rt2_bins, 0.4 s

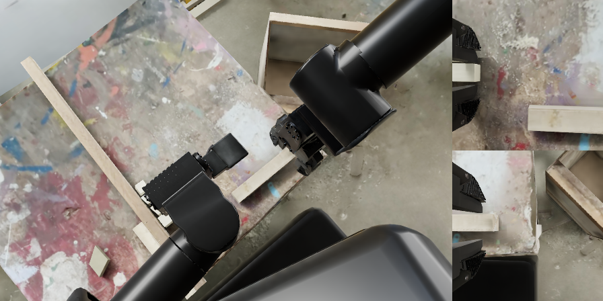R 242 -230 50, 0 0 -100, -100 1 0, 37. L 305 -10 16, 1 0 -100, -100 1 -1, 31. Camera 171 3 877, 19 -16 -97, -64 -77 0

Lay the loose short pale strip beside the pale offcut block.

0 130 147 127 128 128 128 137 130 154 152 111 128 148 152
